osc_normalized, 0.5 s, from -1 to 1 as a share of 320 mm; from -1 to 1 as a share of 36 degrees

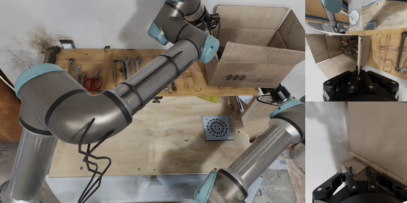R 701 -579 271, 72 58 38, -63 78 0, 54. L 709 -250 503, 33 -54 -77, 1 82 -57, 4. Camera -7 12 1068, 55 -3 -83, -2 -100 3

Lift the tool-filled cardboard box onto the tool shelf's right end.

[-0.073, -0.122, -0.088, 0.000, 0.000, 0.000, -0.23, -0.001, 0.183, -0.007, 0.000, 0.000, 0.000, 1.00]
